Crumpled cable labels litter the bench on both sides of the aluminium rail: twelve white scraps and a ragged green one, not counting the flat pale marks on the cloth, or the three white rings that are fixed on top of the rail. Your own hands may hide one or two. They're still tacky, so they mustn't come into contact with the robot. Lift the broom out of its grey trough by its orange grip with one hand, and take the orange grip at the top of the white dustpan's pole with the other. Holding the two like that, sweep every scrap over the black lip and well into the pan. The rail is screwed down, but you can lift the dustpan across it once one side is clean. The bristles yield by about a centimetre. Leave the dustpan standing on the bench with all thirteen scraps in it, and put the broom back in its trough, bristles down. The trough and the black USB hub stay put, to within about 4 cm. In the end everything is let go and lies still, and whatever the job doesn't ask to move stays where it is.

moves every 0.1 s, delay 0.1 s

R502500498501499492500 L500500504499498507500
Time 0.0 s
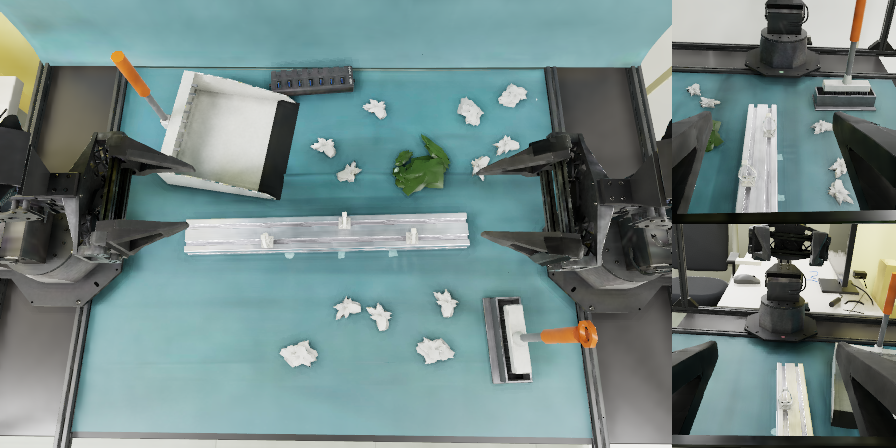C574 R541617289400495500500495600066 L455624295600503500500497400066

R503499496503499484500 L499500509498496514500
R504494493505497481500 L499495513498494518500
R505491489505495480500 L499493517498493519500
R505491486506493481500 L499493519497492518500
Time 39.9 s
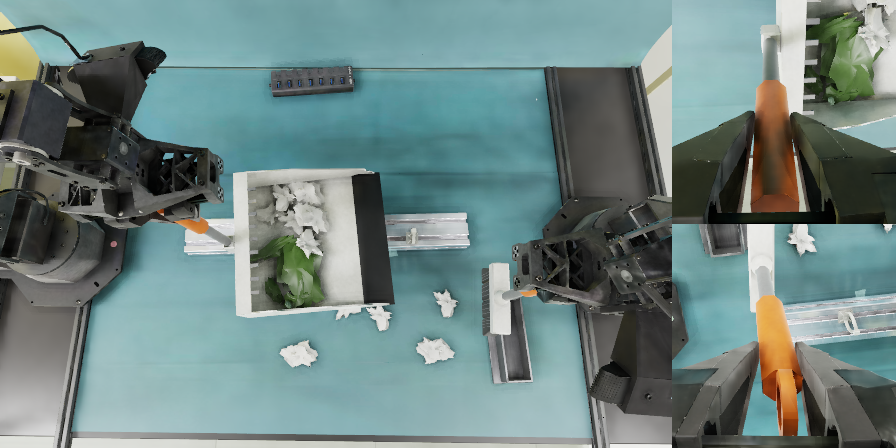C574 R559627267492600501401492507019 L452622285517599500598483506019

L467505479500502501490
L468505480501502501490
L468505480
L467507480501502502490
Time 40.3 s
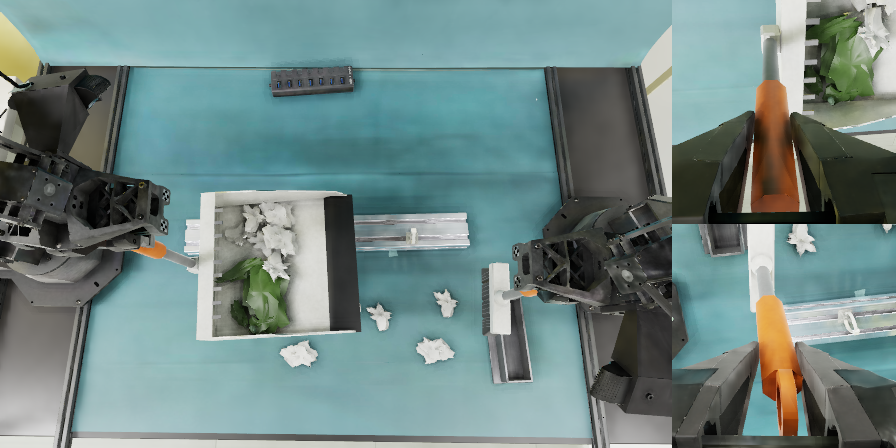C574 R559626267492600501401492507019 L440622278518598500598482504019

L469506481501502502490
L469506482501502502490
L469507481
L466507481501502502490
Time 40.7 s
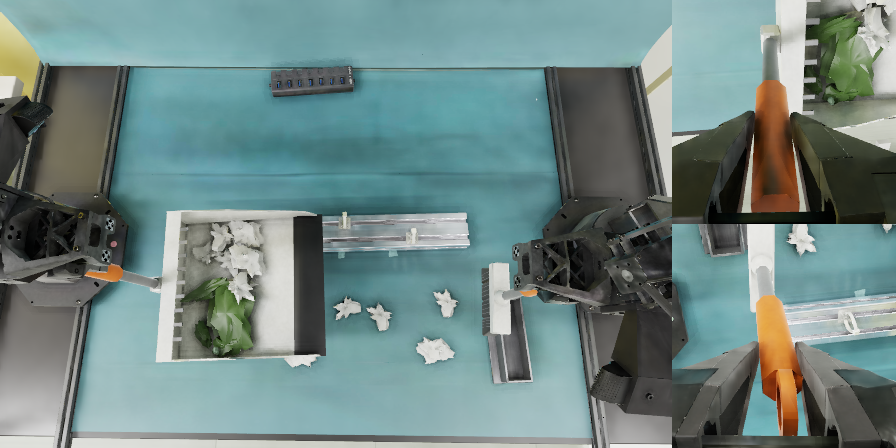C574 R559626267492600501401492507019 L428621271518598499598482502019

L465507480501502502490
L469507482502502502490
L473517483503501503490
L474526484503501503490
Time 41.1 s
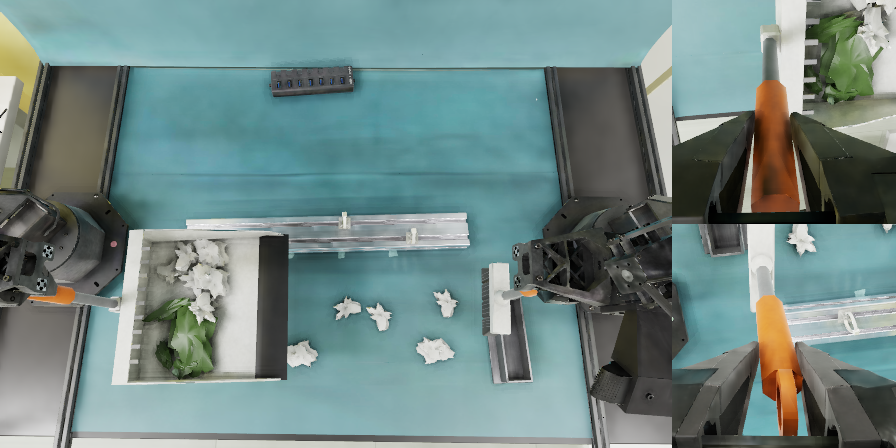C574 R559626267492600501401492507019 L415622265518598498598482501019

L477530485503501502490
L479531486503501501490
L480533487503501501490
L492535491503500505490
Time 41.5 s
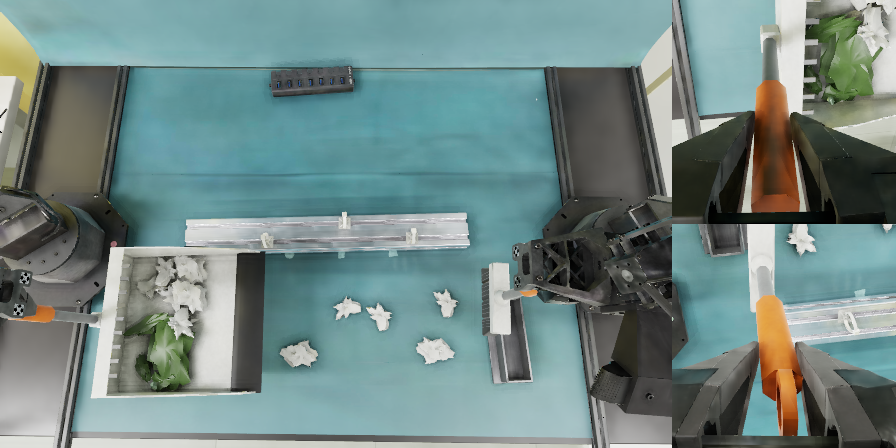C574 R559626267492600501401492507019 L406631261517599498599483500019

L505535494503500508490
L509526498503499507490
L511525500503498507490
L511524499503500508490
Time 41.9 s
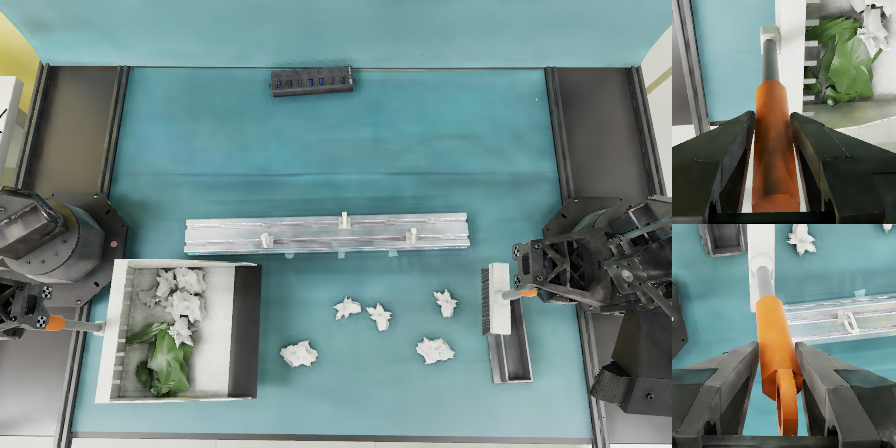C574 R559626267492600501401492507019 L407638260512599497599488499019

L512525500503499508490
L510522500503499507490
L506517500503499506490
L505515500503499505490
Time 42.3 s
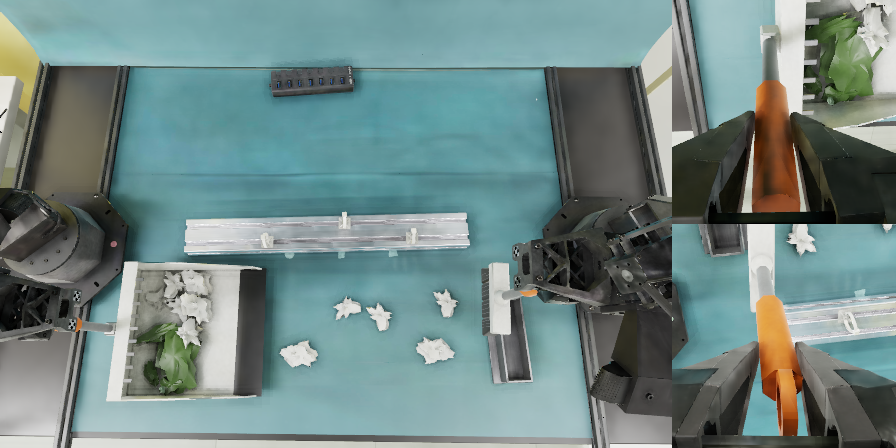C574 R559626267492600501401492507019 L410643260506600498600494499019

L505515500502499505490
L505515500502500505490
L505515501503499506490
L505515501503499506490
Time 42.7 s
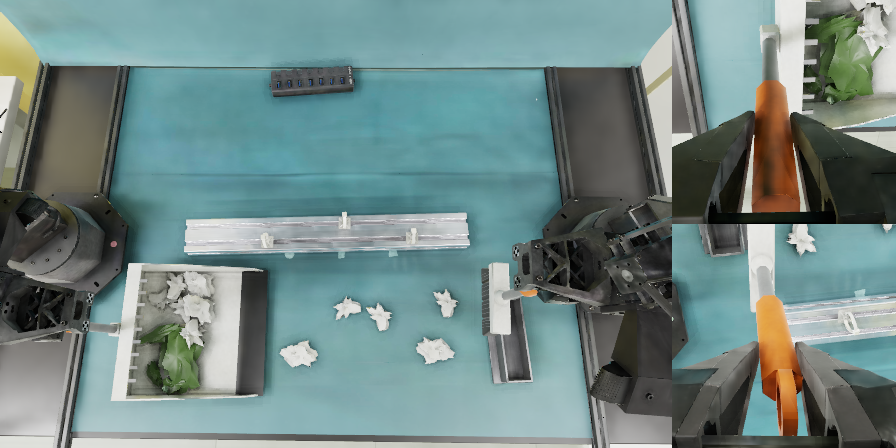C574 R559626267492600501401492507019 L411645259503600498600497499019

L505516501502499505490
L504513501502499504490
L502510500502500504490
L501509501503500504490
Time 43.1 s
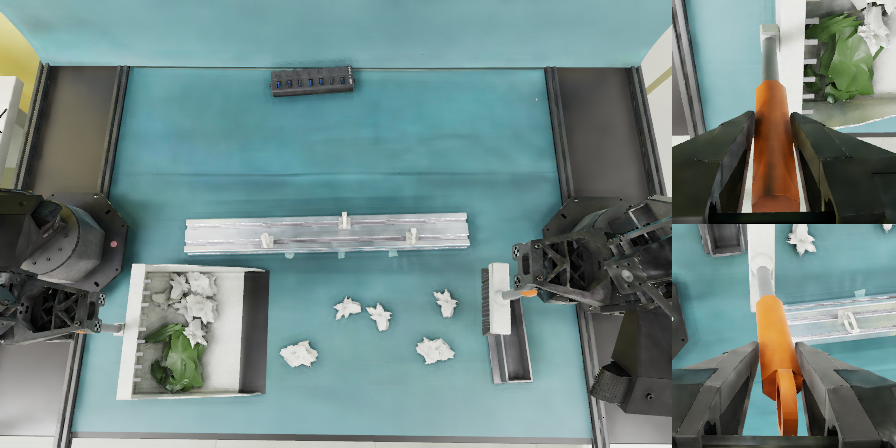C574 R559626267492600501401492507019 L413647259501600498600498499018

L500509501502500503490
L500508500502500503490
L500508501502499503490
L500506501502499503490
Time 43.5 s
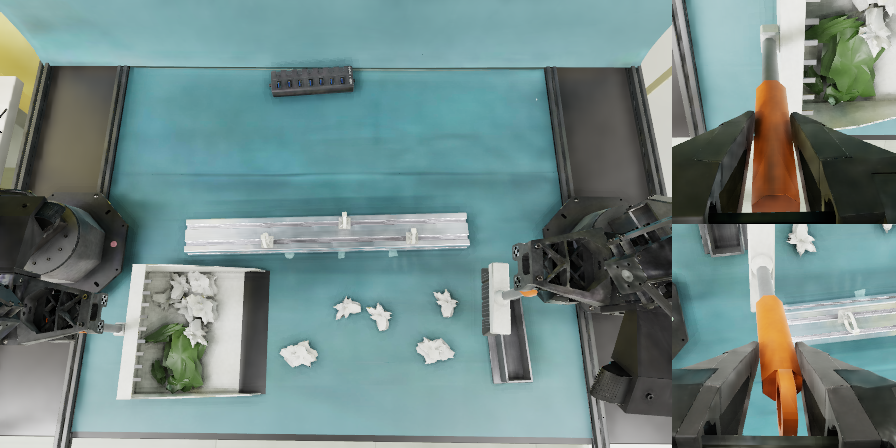C574 R559626267492600501401492507019 L413648259500600499600500499018

L500503500
L500503500
hold
hold
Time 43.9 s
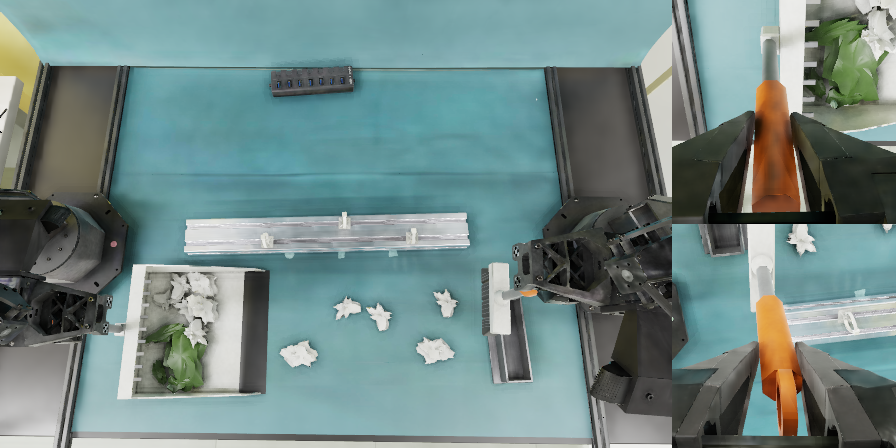C574 R559626267492600501401492507019 L413649259499600500600501499018

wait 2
R498496499 L503500504500501500490
R497492499500499500490 L507500507500503500490
R490495499500497501490 L509500508500503500490
R486500498499496501490 L509500508500503500490
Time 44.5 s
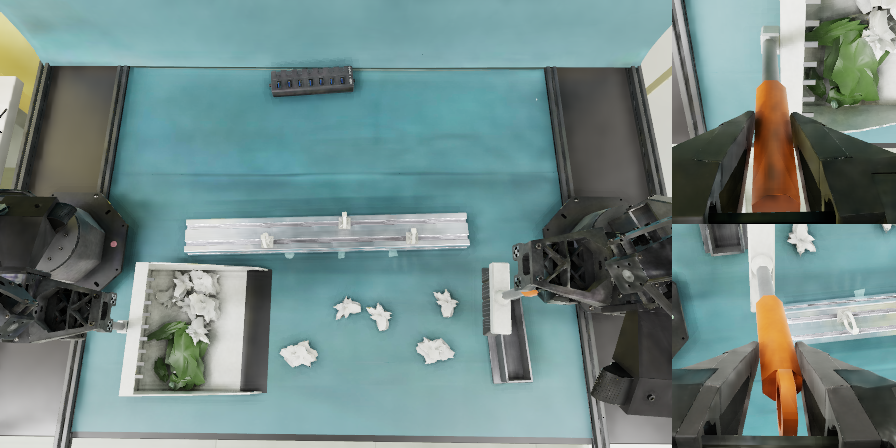C574 R559625267492600502400492505019 L415649261498600500600502497018

R488512498 L506499505
R493521498 L504499502
R498529499
R500533500 L502499499
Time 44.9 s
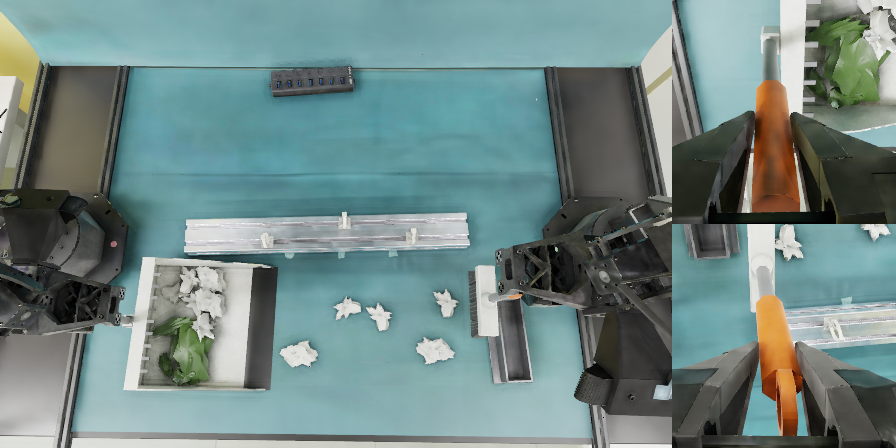C574 R555631267491600501400491503019 L416649262498600500600502496018

R499526500 L502499499
R497518500 L502499499
R483511499
R470507500 L501498499
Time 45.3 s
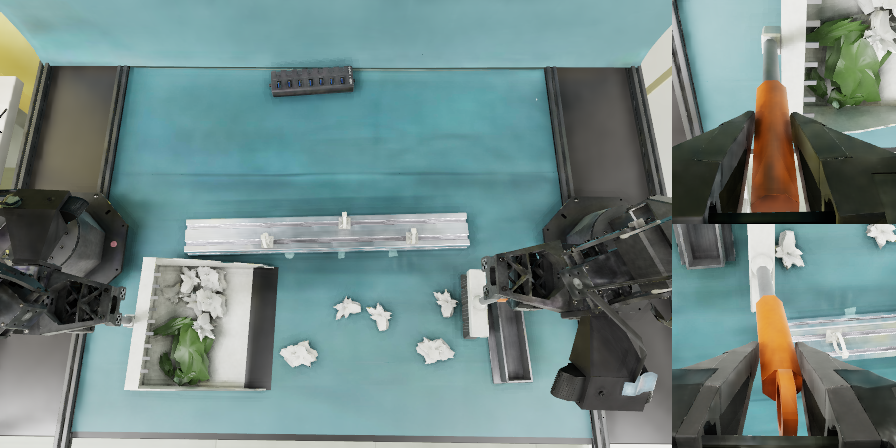C574 R553638267491600501400491503019 L416650262498600500600502496018

R460502500500499500490 L501498499
R456498499 L501498499
R456497499
R456497498500499501490
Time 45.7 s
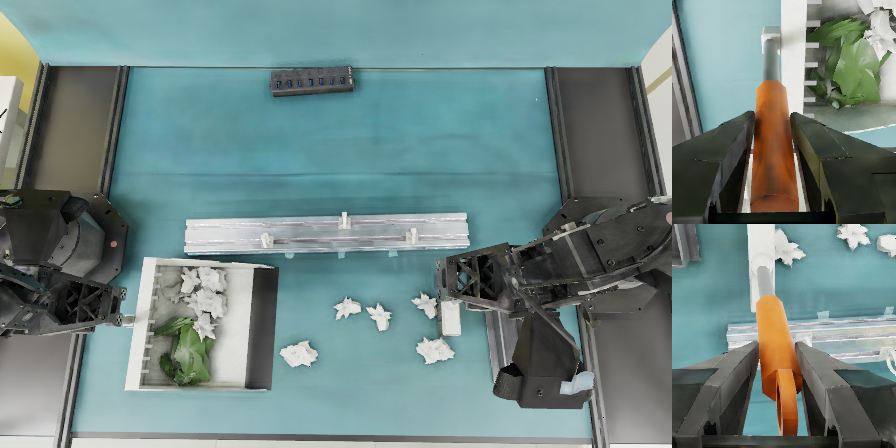C574 R540639267493600501400493502019 L416649262498600500600502496018

R456497498
R456497498499498501490
R457497498
R457496499499498501490
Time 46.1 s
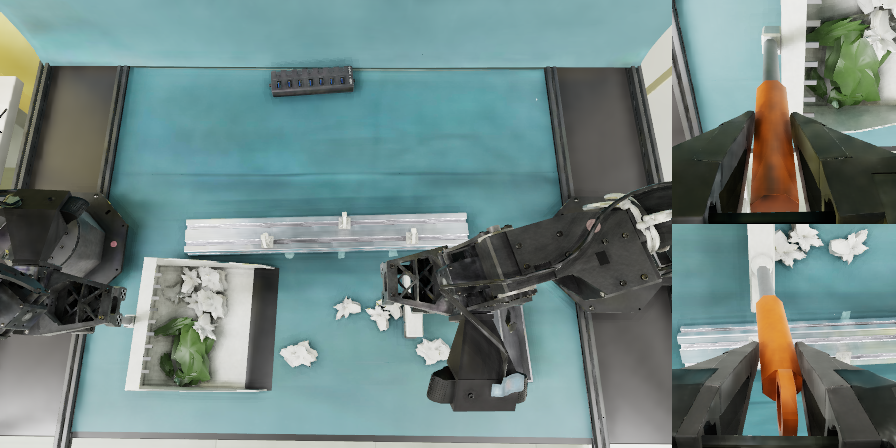C574 R525640267493600501400493499019 L416649262498600500600502496018

R457495498
R457495498500498501490
R457495497
R458494497
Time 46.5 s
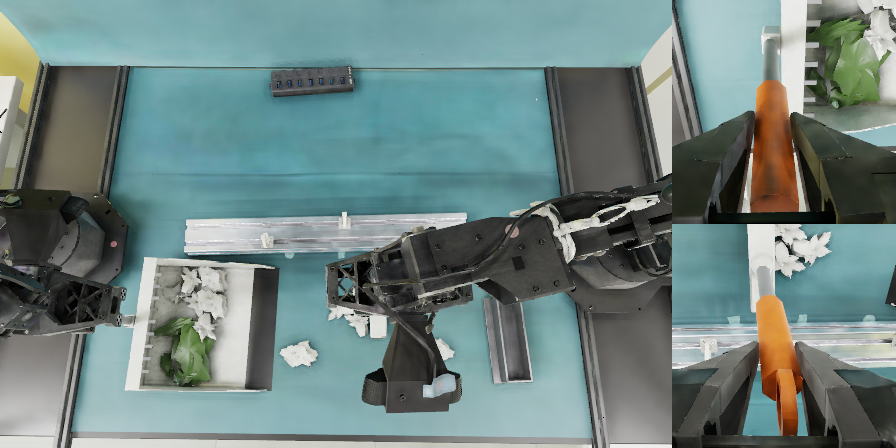C574 R510640266494600501400494497019 L416649262498600500600502496018

R458494498499499502490
R457492499499499503490
R457492499499499503490
R458491498499499504490
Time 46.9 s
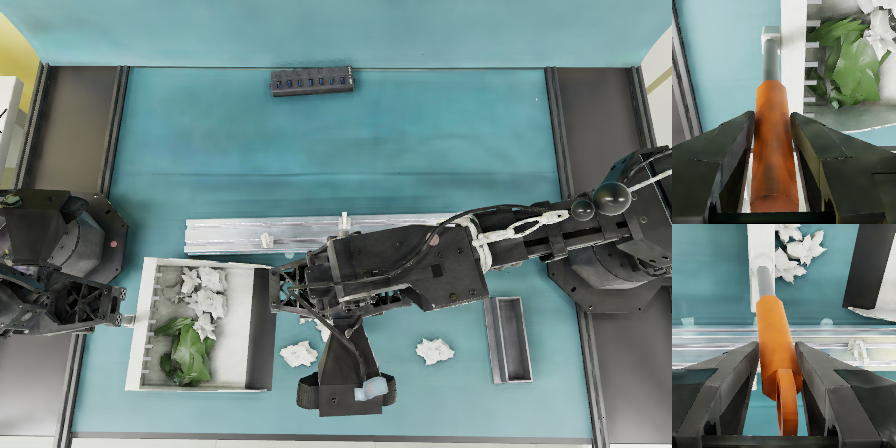C574 R495641266493600501400493496019 L416649262498600500600502496018

R459491497499499505490
R461488496499501511490 L506500499
R462485497499502517490 L514501500
R466485496499503519490 L526501499
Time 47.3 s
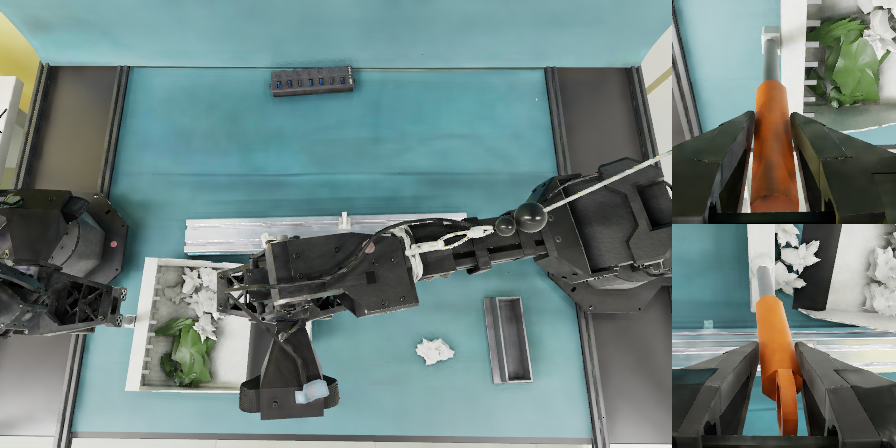C574 R481641265485599500401485495019 L418649262498600500600502494018

R471487496499504517490 L535501499
R480488497499503512490 L529500500
R487488496499502508490 L520500500
R498474497499501508490 L510500501
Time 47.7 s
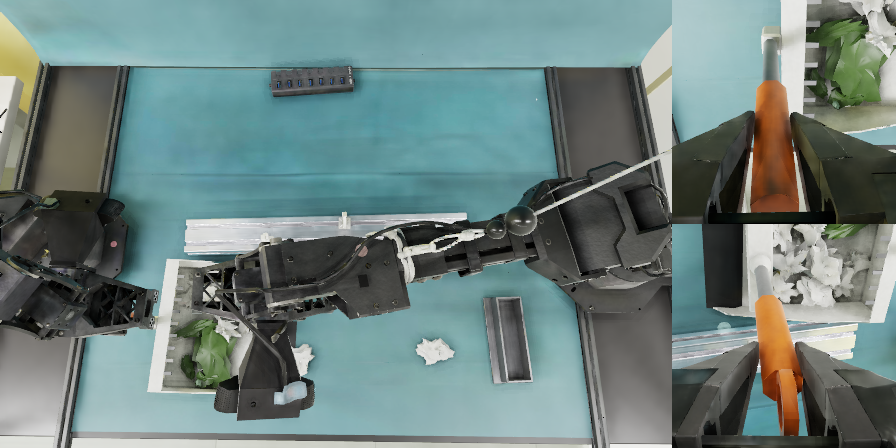C574 R473641265473596501404473498019 L427649262498600500600502495019

R506459497499501509490 L505500500
R510453497499501509490 L503500500
R522455495499501504490 L502500500
R533463493499502497490
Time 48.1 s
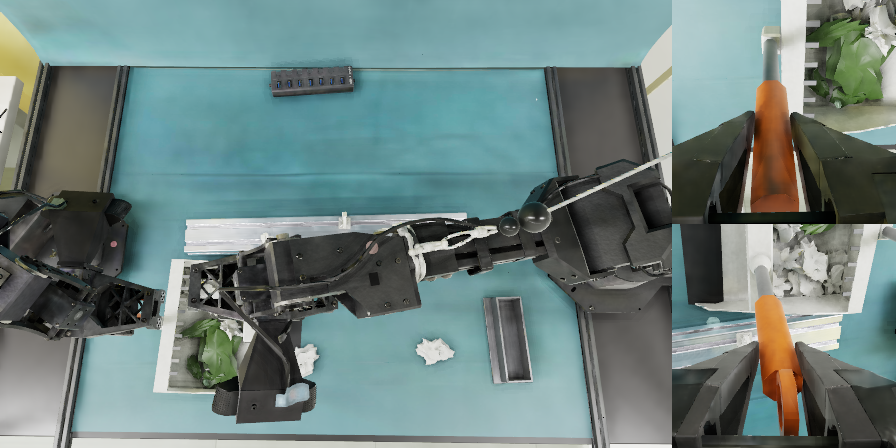C574 R475634265469595502405469499019 L428649262498600500600502495019

R542471490499502495490
R546477488499502496490
R544479487499502498490
R544482487499502499490
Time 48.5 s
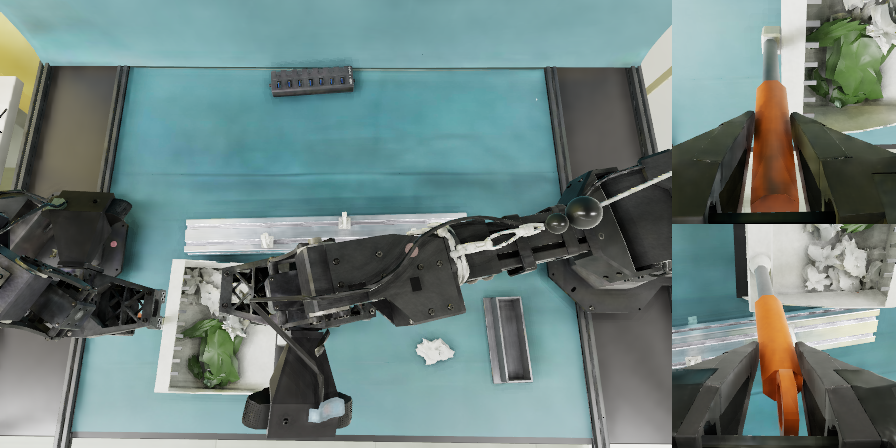C574 R488631262479598503402479502019 L428649262498600500600502495019

R545485486499502499490
R546487487499501499490
R546488486499501500490
R546489486499501500490
